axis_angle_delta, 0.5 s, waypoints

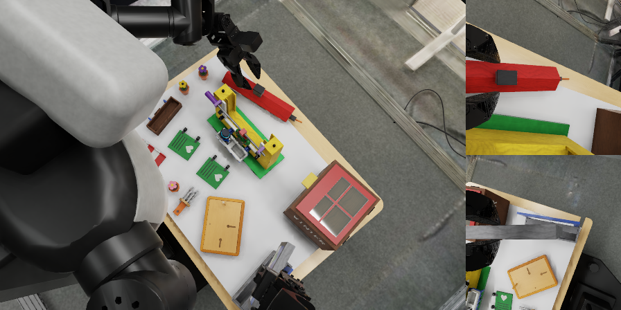R 147 -344 316, 13 5 -99, -34 94 1, 21. L 486 124 93, 17 -55 -82, -95 -30 0, 41. Camera 117 -236 1142, 15 19 -97, 78 -62 0

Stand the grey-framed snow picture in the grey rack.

right position: -4.3 -3.9 -2.1; rotation: 0.00 0.00 -1.00 10.3; gripper: 0.0
left position: 0.0 0.0 0.0; rotation: -0.05 -0.12 -0.99 0.6; gripper: 4.2
